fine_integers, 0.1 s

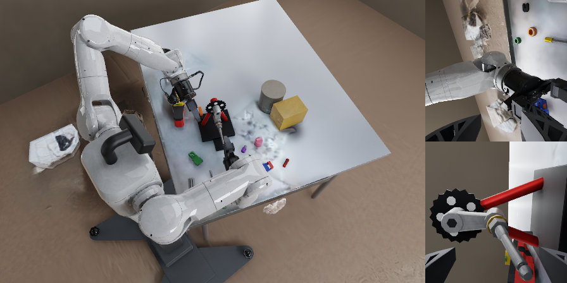R 408 29 106, 39 92 0, 2 -1 -100, 71. L 333 114 266, -10 -86 -50, 29 45 -84, 42. Camera -6 -449 1199, 30 41 -86, 81 -59 0
40817,2908,10574,-15513,2972,-3261,7102,33295,11425,26613,4649,26238,-15457,4227

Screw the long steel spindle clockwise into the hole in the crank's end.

41085,3673,10531,-15480,2915,-3306,7193,33293,11401,26637,4653,26245,-15447,4296
